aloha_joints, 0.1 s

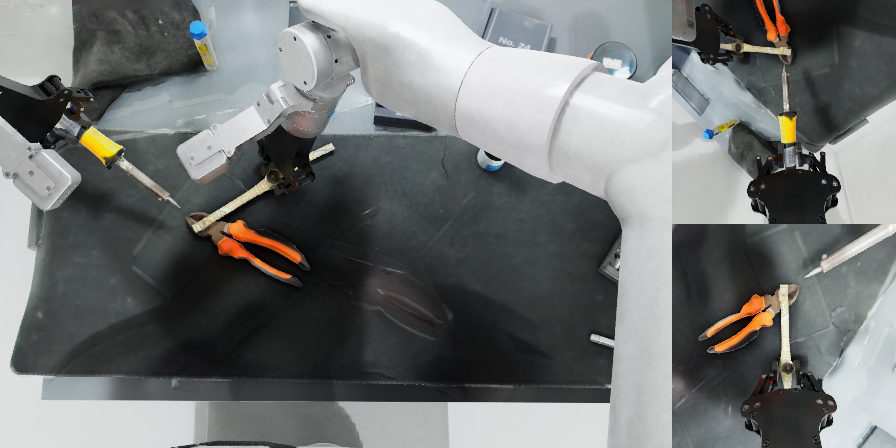R joints 92 6 -122 -65 45 7 57, 412 55 25, -20 29 -94, 83 56 0, 24. L joints -83 65 90 -90 -3 -23 -68, 443 280 117, 12 -31 -94, -68 66 -31, 19. Camera 145 -24 858, 24 0 -97, -1 -100 -1
[-1.448, 1.131, 1.565, -1.566, -0.058, -0.407, -1.192, 0.26, 1.613, 0.103, -2.134, -1.143, 0.788, 0.123, 0.990, 0.34]

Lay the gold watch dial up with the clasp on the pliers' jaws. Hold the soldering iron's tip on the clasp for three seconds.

[-1.448, 1.131, 1.565, -1.565, -0.058, -0.408, -1.192, 0.00, 1.593, 0.106, -2.113, -1.132, 0.759, 0.128, 0.995, 0.00]
